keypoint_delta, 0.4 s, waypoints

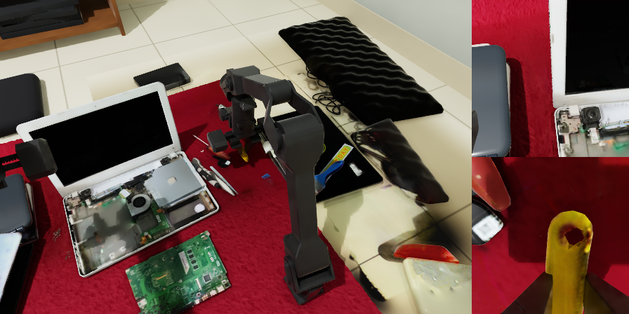R 17 654 571, 1 100 -1, 93 0 37, 11. L -414 424 333, -31 65 69, 91 1 41, 86. Camera 707, 0 77 64, 100 0 0

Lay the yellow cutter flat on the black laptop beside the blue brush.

R578498510499500513493501488 L500500500505500502496500498
